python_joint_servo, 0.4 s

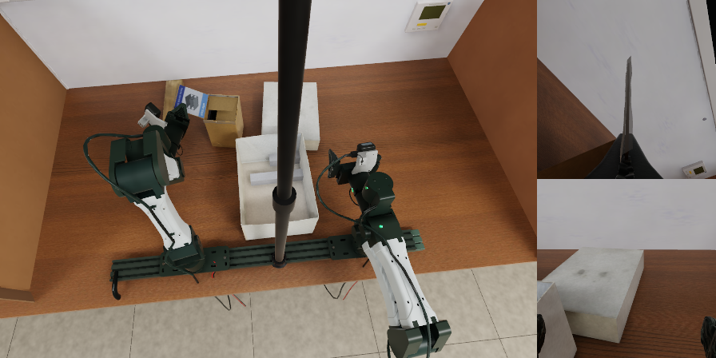R joints 6 0 0 -5 0 4, 240 -217 188, 99 12 -8, 11 -99 -5, 93. L joints 11 107 32 77 26 -62, 450 261 191, 97 -26 4, -16 -46 87, 2. Camera -190 34 890, 46 -3 -89, -9 -100 -2
right.servo_j([0.112, 0.005, -0.002, -0.086, -0.007, 0.061])
right.gripper.move(0.093)
left.servo_j([0.185, 1.869, 0.564, 1.339, 0.454, -1.081])
left.gripper.move(0.002)

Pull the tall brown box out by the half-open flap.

left.servo_j([0.210, 1.995, 0.582, 1.468, 0.497, -1.384])
left.gripper.move(0.000)
